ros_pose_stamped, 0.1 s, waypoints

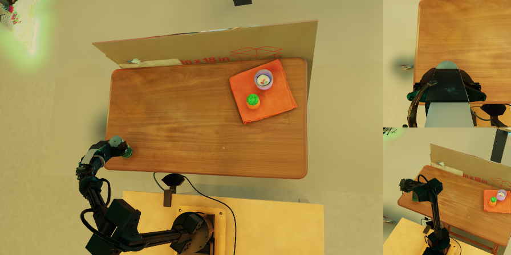R 220 238 75, 52 -1 -85, -3 -100 0, 39. Camera 145 -252 879, 15 31 -94, 4 -95 -30
pose: {position: {x: 0.2196, y: 0.2384, z: 0.0754}, orientation: {x: 0.962, y: -0.013, z: 0.272, w: 0.003}}
gripper: {position: 0.0387}

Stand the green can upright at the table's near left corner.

pose: {position: {x: 0.2004, y: 0.2509, z: 0.0775}, orientation: {x: 0.927, y: -0.011, z: 0.375, w: -0.005}}
gripper: {position: 0.0000}
